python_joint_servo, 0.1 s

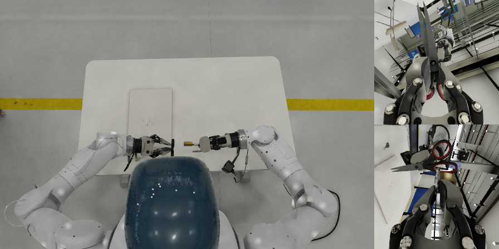R joints -45 -41 26 -80 -124 24 -70, 368 -83 219, -19 98 -3, -17 0 99, 7. L joints 57 -43 -35 -93 -92 37 -31, 375 41 168, 7 -97 -23, 89 -4 45, 15. Camera 29 -18 1306, 36 -1 -93, 2 -100 2
right.servo_j([-0.777, -0.711, 0.461, -1.391, -2.162, 0.426, -1.228])
right.gripper.move(0.007)
left.servo_j([1.003, -0.744, -0.611, -1.622, -1.606, 0.641, -0.545])
left.gripper.move(0.015)

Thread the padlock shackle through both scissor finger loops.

right.gripper.move(0.000)
left.servo_j([0.987, -0.669, -0.613, -1.660, -1.475, 0.564, -0.615])
left.gripper.move(0.000)
